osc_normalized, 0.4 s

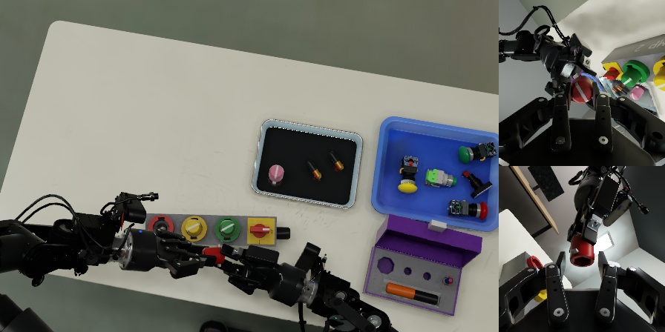R 254 83 180, 20 96 21, 44 -28 85, 46. L 247 112 195, 13 -84 -52, 53 50 -68, 32. Camera 135 9 1374, 25 4 -97, 18 -98 0

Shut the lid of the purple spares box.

[0.041, -0.410, 0.033, -0.293, -0.075, -0.041, 0.73, 0.111, 0.359, -0.021, 0.253, 0.102, -0.014, 0.56]
